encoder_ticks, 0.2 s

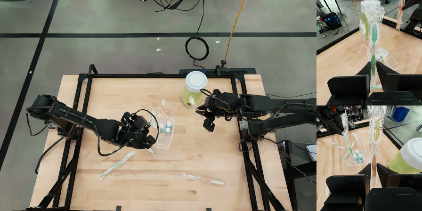R joints -3 54 45 -32 12 11, 58 -171 218, 26 71 -66, 94 -34 1, 12. L joints -15 95 69 -33 -42 -48, 0 59 176, 54 -53 -65, -71 -70 -1, 10. Camera -294 -10 1035, 42 2 -91, 2 -100 -2
2011,2667,2563,1681,2182,2168,12,1876,3132,2831,1667,1569,1500,10

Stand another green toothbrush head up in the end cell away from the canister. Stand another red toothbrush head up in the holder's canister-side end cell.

2011,2667,2563,1682,2183,2168,0,1876,3132,2831,1667,1569,1500,0
